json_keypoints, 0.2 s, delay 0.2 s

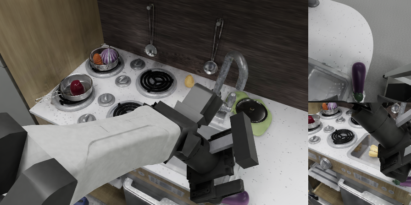R 250 -127 141, 25 -63 -73, -92 -39 1, 73. Camera -24 -131 672, 59 31 -75, 47 -88 0
{"arm": {"points": [219.4, -51.3, 228.3, 292.6, -109.5, 140.0, 207.0, -145.3, 141.4]}}

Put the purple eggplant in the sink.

{"arm": {"points": [228.2, -67.6, 217.5, 301.1, -126.8, 130.7, 219.7, -160.6, 130.2]}}
